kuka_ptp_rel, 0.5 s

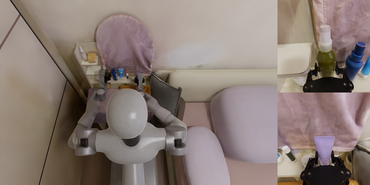R joints 31 16 -55 -79 46 7 -47, 619 -54 48, 96 2 -27, 2 -100 0, 34. L joints -19 27 29 -89 -39 16 25, 626 236 79, 97 1 -26, 1 -100 0, 47. Camera -162 -22 1141, 50 -2 -87, -1 -100 2

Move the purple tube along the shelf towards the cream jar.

R: PTP_REL {A1 -0.57, A2 0.93, A3 0.07, A4 -2.84, A5 0.23, A6 1.08, A7 -1.34}
R: GRIP(19.3)
L: PTP_REL {A1 1.43, A2 0.64, A3 -0.21, A4 -1.88, A5 -0.09, A6 -0.05, A7 0.67}
L: GRIP(32.1)
